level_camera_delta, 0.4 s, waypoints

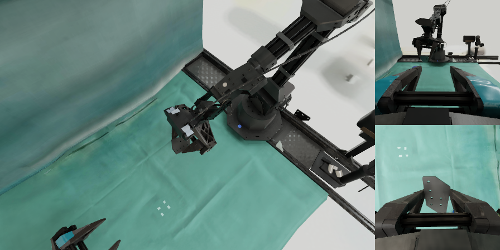R -26 569 233, -53 80 -30, -60 -10 79, 46. L -182 515 -2, 71 -22 67, 68 0 -73, 56. Camera 689, 0 89 47, 100 0 0

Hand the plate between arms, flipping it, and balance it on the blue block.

R511531559528512448489 L500500500500500500501
